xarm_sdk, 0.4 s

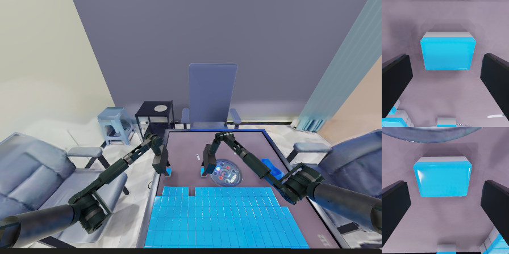R 597 -81 50, 0 22 -98, -100 1 0, 64. L 596 153 51, 0 -21 -98, 100 1 0, 64. Base. Camera 101 -2 769, 80 0 -61, 0 -100 0
right.set_servo_cartesian([597.1, -81.0, 50.4, 179.9, 12.6, -90.7])
right.set_gripper_position(685)
left.set_servo_cartesian([596.3, 152.7, 51.1, -179.9, 12.2, 90.6])
left.set_gripper_position(683)
base.move(0.0, 0.0, 0.0)

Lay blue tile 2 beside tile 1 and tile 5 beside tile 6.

right.set_servo_cartesian([566.4, -45.3, 55.9, 180.2, 14.1, -91.0])
right.set_gripper_position(674)
left.set_servo_cartesian([564.8, 148.9, 58.4, -180.1, 14.2, 90.2])
left.set_gripper_position(677)
